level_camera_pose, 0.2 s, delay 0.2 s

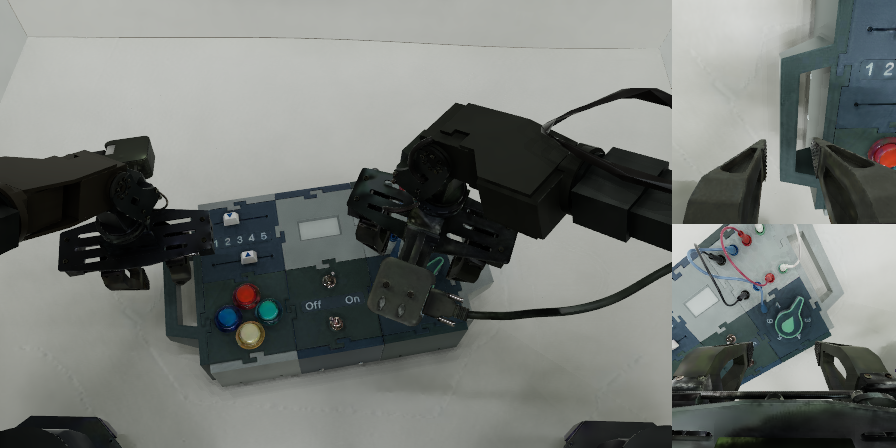R 87 567 257, 0 100 1, 92 1 -38, 67. L -200 630 255, 1 100 -2, 99 0 17, 31. Camera 750, 0 89 46, 100 0 0
R522642314500600501592501462067 L450658314501600498599500517031

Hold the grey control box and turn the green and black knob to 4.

R524651314500600500592500461067 L450668313501600499599500516029
